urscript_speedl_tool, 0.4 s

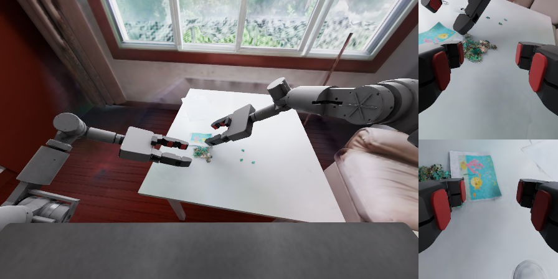R 13 628 603, -63 70 32, 30 -16 94, 106. L -116 595 436, 87 48 11, 20 -16 -97, 106. Base. Camera 665, 0 75 67, 100 0 0

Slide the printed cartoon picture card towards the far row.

speedl(in_tool([0.012, 0.007, -0.039, -0.01, -0.01, -0.04]), a=5) # right
rq_move(0) # right
speedl(in_tool([0.000, 0.000, 0.000, 0.00, 0.00, 0.00]), a=5) # left
rq_move(0) # left
set_base([0.000, 0.000, 0.000])
